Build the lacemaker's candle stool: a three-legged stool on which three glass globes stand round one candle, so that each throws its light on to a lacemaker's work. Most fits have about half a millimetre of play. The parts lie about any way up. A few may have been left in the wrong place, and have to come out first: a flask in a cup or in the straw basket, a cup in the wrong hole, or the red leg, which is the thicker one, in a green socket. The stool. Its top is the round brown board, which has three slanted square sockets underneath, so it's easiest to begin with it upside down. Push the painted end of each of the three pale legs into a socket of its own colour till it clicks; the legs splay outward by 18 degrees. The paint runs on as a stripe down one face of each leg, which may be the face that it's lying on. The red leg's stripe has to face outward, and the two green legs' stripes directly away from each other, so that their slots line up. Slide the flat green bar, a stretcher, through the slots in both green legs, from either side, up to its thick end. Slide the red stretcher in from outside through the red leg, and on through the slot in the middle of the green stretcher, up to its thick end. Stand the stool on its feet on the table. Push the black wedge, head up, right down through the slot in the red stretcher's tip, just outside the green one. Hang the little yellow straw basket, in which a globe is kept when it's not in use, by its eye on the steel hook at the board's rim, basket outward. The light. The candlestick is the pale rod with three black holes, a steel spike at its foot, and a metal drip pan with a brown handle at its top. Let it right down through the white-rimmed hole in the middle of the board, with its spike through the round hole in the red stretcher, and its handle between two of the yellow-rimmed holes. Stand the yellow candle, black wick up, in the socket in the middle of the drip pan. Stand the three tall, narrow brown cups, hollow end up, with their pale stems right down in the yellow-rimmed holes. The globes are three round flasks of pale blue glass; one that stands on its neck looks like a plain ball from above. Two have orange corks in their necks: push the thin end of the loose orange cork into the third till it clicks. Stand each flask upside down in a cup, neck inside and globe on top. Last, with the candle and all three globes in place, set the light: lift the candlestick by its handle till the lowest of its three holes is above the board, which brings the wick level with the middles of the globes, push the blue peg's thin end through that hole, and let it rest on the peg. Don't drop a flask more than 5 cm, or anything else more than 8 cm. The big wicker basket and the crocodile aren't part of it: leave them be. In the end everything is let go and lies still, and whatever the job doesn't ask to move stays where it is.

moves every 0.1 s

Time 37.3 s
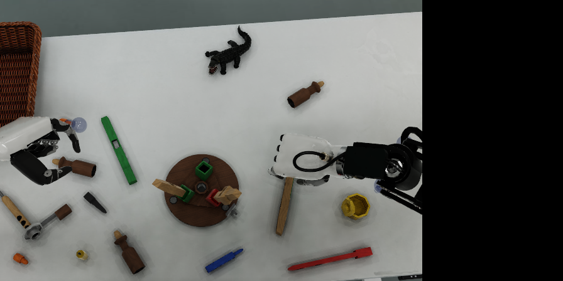C568 R533725319489593464404500528027e594637274 L437687317578559478527501596027e381624240

R499510499
R499509499
R499508499
R500508499
R500507499
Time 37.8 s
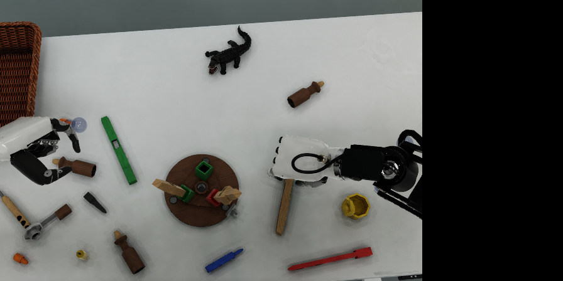C568 R533729319489593464404500528027e592639274 L437687317578559478527501596027e381624240

R499505499500500500485
R498504499500500500485
R498503499500500500489
R498503499499500500495e496498504
R499502499499500500490e497497504
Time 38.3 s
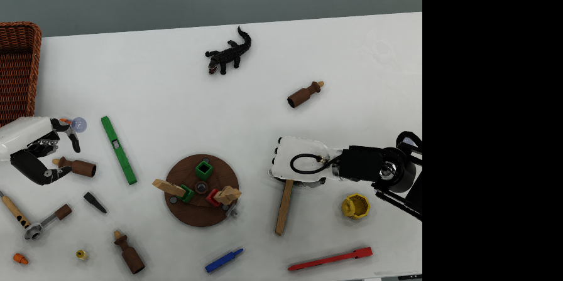C568 R533730320489592464404500529013e590640275 L437687317578559478527501596027e381624240

R499501499500499500491
R500501499500500500491
R500502498
R500502498
R500501498
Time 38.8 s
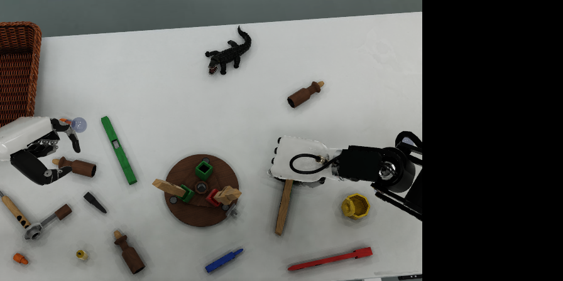C568 R533730320489593464404499529013e590640275 L437687317578559478527501596027e381624240

R500501498
R500502499
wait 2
R501501499
R501501499
R500502499
R501502499
R501501499
hold
R501501499
R501502499
R501502499 L499500496498497495500
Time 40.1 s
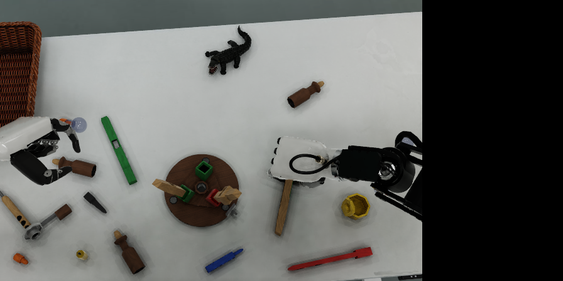C568 R533730320489592464404499529013e590640275 L437687317579558478526501597027e381624239

R500501499 L499499492495495489500
L497501486491491482500
L497501483487489477500
L497504480484488475500
L499503482483487474500
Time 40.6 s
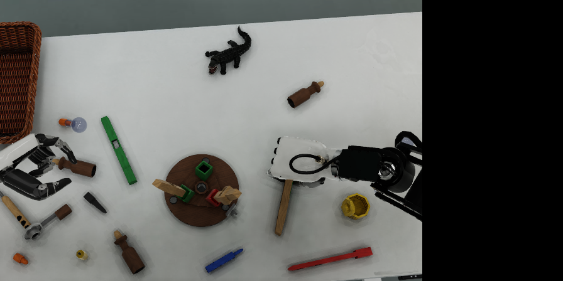C568 R533730320489592464404499529013e590640275 L437685310597519487511513599027e380628234

L503504482482488474500
L504504484481489474500
L506503485480489475500
L507502486480490476500
L510502485479491476500
